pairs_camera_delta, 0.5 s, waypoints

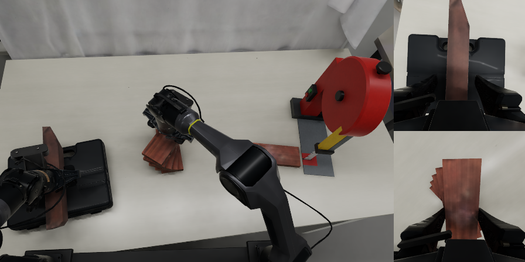R -82 4 867, -2 30 95, 85 50 -14, 70. L -392 131 764, -20 11 97, 96 -19 21, 85. Camera 869, 10 -44 -89

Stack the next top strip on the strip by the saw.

R: position x=+61 y=-9 z=-31 rotation rx=+0.5 ry=+2.9 rz=+8.9 grip=-20 | L: position x=+0 y=+0 z=+0 grip=+1
